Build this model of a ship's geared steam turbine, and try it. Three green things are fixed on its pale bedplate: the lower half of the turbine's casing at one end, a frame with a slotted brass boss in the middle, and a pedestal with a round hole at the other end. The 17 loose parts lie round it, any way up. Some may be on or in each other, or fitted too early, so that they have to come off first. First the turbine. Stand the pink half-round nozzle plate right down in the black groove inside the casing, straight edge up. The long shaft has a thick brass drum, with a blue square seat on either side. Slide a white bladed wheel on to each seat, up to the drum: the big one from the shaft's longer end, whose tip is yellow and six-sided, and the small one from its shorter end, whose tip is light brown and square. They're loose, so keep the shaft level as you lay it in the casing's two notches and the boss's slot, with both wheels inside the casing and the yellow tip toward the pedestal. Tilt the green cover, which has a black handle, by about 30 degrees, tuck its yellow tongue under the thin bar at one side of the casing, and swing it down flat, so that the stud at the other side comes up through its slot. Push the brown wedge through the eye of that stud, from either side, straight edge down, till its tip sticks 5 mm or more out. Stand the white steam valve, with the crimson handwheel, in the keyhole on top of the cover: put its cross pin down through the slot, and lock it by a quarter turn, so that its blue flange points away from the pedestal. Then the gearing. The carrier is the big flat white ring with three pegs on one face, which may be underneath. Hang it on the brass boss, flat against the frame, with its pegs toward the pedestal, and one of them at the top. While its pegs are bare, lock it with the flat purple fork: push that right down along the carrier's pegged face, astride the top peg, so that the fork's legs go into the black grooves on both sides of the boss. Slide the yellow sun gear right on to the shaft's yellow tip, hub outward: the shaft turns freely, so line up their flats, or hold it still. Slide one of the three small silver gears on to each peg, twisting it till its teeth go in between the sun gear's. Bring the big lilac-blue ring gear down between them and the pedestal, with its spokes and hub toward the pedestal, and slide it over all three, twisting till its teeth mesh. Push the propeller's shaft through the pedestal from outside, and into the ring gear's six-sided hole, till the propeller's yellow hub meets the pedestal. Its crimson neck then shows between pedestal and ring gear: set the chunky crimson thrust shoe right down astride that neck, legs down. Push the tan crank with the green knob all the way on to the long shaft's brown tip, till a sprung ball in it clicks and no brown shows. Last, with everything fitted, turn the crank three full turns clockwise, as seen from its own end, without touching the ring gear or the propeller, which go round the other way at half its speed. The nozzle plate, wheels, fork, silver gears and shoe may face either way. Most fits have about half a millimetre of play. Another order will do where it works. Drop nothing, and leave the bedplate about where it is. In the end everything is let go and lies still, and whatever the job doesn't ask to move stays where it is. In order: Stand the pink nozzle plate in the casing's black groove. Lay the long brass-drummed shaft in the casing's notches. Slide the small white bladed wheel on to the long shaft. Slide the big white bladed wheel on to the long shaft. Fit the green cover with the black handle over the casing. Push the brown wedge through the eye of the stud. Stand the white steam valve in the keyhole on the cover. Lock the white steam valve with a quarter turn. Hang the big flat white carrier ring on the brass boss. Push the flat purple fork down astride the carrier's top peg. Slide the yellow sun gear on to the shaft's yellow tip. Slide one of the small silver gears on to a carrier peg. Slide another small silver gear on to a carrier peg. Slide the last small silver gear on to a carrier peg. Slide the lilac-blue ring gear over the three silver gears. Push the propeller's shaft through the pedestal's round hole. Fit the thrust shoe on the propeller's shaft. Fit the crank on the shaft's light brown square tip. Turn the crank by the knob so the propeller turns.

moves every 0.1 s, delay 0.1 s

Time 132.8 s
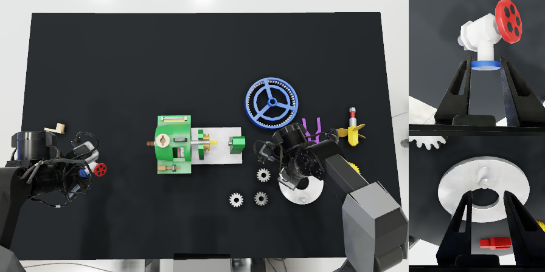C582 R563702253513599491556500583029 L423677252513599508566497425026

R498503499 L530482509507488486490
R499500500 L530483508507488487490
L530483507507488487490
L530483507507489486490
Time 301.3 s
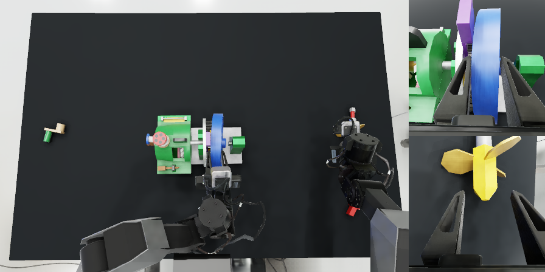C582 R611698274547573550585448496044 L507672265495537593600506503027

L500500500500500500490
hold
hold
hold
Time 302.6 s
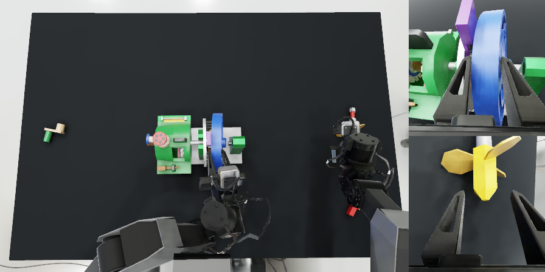C582 R611698274547573550585448496044 L507672266484535592598515512027

L505499499499502499490
L505499502498502498490
L504498503498502499490
L505502501
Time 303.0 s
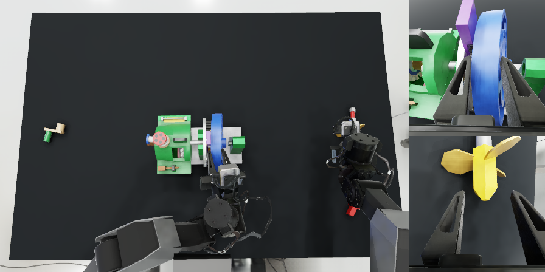C582 R611698274547573550585448496044 L507672266483537591598515512027

L506505499500503499490
L506505499500503499490
L507505497502503500490
L508505494504504500490
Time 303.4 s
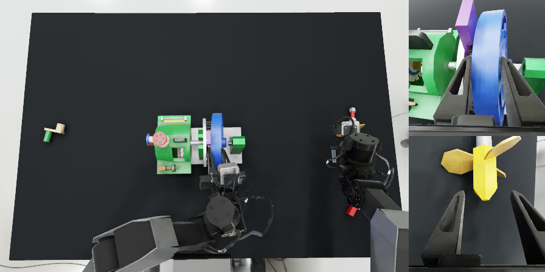C582 R611698274547573550585448496044 L507672266483538591598515512027

L508505494504503499490
L508505492504503498490
L508504491504503498490
L507501492503502498490
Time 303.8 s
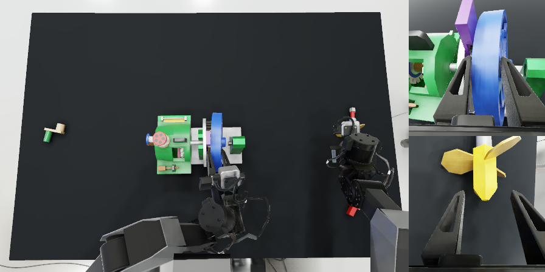C582 R611698274547573550585448496044 L506672266483534593598516512027

L506498495502501497490
L505497496501501497490
L505497498499501497490
L504497501497501497490
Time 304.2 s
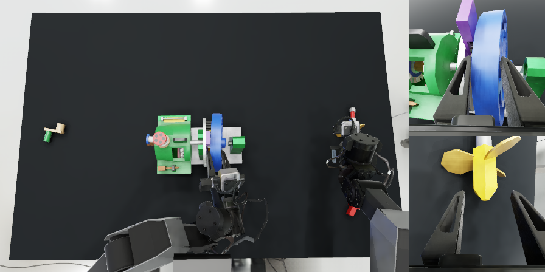C582 R611698274547573550585448496044 L506672265483532593598516512027

L503497501498502499490
L504501500
L505505499
L503502499501502498490
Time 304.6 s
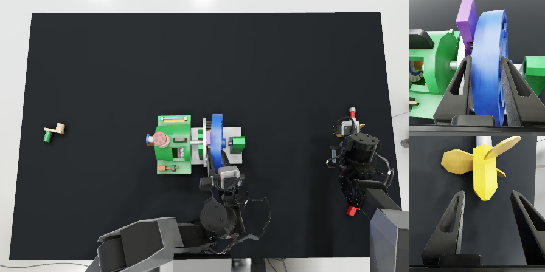C582 R611698274547573550585448496044 L507672265484535592598516512027

L500500500501502498490
L499500500501502498490
L498500500
L497501500
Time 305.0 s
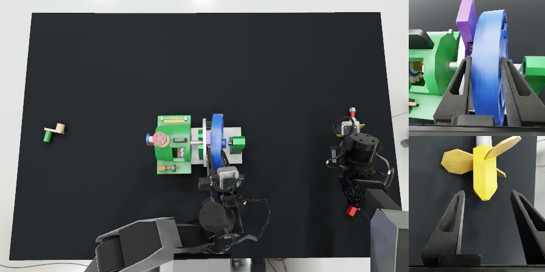C582 R611698274547573550585448496044 L506672265485535593598515510027

L496501500
L496501500
L496500500
L496500500
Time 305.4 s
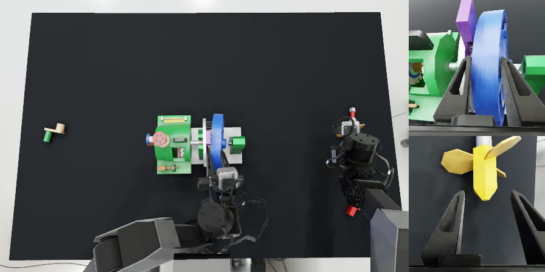C582 R611698274547573550585448496044 L506672265487535593599515508027

L496501500
L496501500
L496501500
L496500500
L496500500
L499501500501497500490
L502501499501496501490
L503501498501496500490
L505502498501496501490
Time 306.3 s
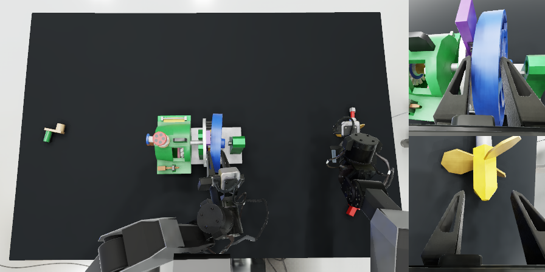C582 R611698274547573550585448496044 L506672265484533593598519510027

L507502498501496502490
L509502498499497500490
L508501498
L507501497
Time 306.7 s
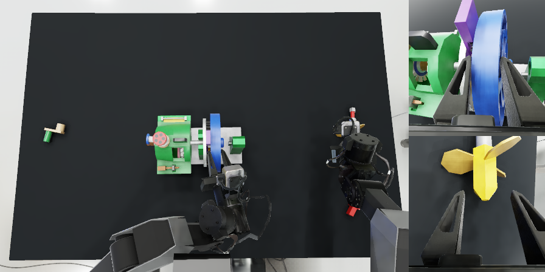C582 R611698274547573550585448496044 L506672266477534591596523515027

L507502497
L507502497
L507501497
L506501497
L506500498
L505500498
L505500498
L504500499
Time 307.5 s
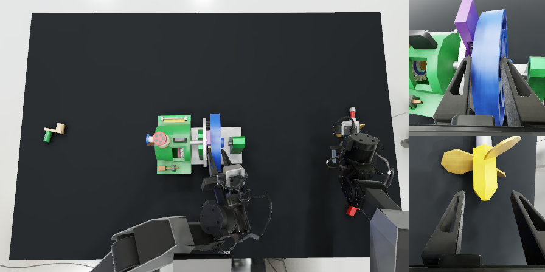C582 R611698274547573550585448496044 L507672266477534591596522516027

L503500499
L503500499
L503500499
L502500499
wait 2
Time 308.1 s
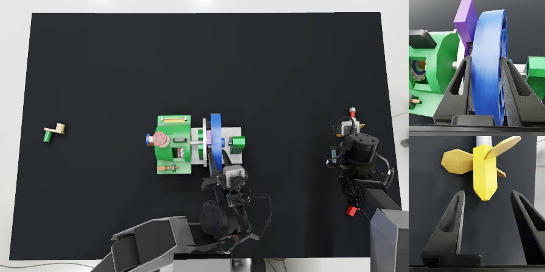C582 R611698274547573550585448496044 L507672266478534591596521516027

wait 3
R500503499
R501506498499499501500
R501506498
R503505501
R503504505
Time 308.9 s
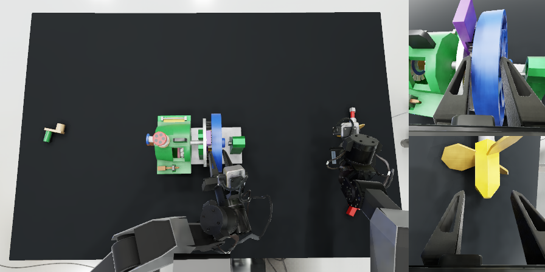C582 R611700274546574550586448497044 L507672266478534591596521515027

R504505506
R504505506
R504506505
R504506504
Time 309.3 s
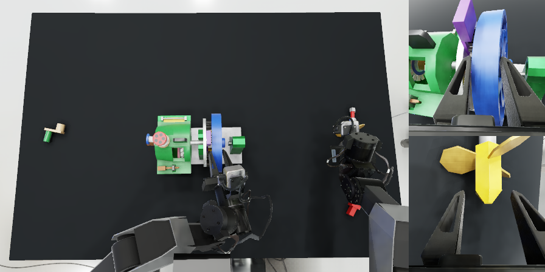C582 R612702275546574549586448497044 L507672266478534591596521515027

R504506504
R505506505
R504505505
R504505505
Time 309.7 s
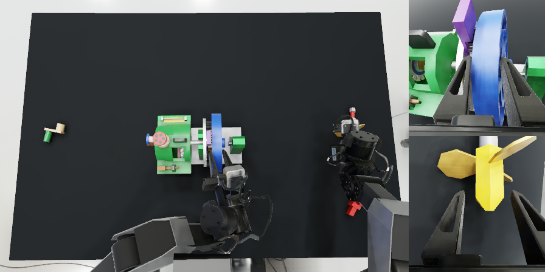C582 R613704276546574549586448497044 L507672266478534591596521515027

R504505505
R504506505
R503504503
R502502502
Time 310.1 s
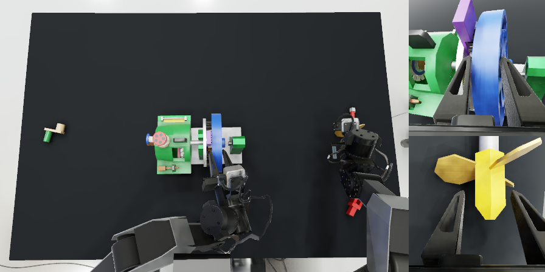C582 R614706277546574549586448497044 L507672266478534591596521515027

hold
hold
hold
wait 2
R500500500500500500460
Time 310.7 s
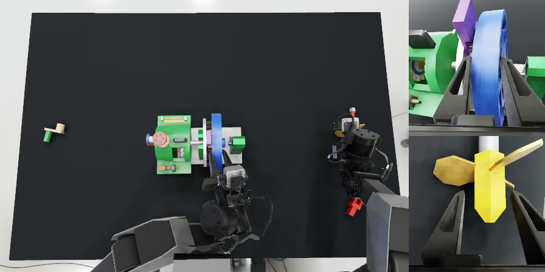C582 R615706278546574549586448497044 L507672266478534591596521515027

R500500500500500500460
R500499500500500500470
R499500500500500500476
R500500500500500500476
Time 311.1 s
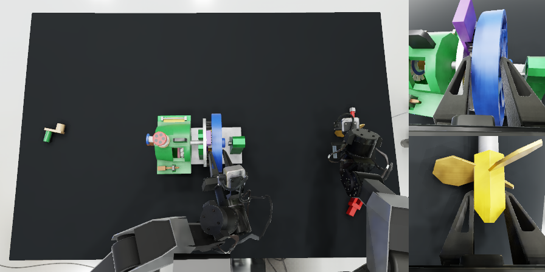C582 R615706278546574549586448497026 L507672266478534591596521515027

R500500500500500500476
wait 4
R500486500 L500500500500500500514
R501473501 L500500500500500500514
R497471502502493501490 L500500500500500500511
R494472505504485503490
R489480501503482504490 L499496501501503495500
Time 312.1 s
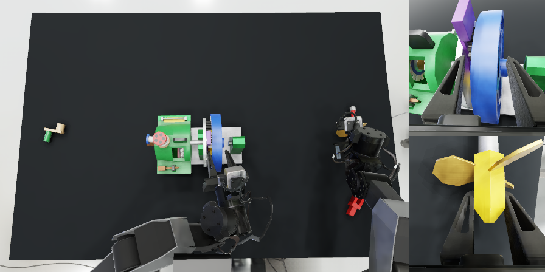C582 R613700278540576551587450505026 L508672265479534592597521515039

R488485499503483504490 L499491500501507489500
R483487500503482505490 L497480500500510487500
R482488500502482505490 L495469502500510485500
R484489500502484504490 L496464511501506490500
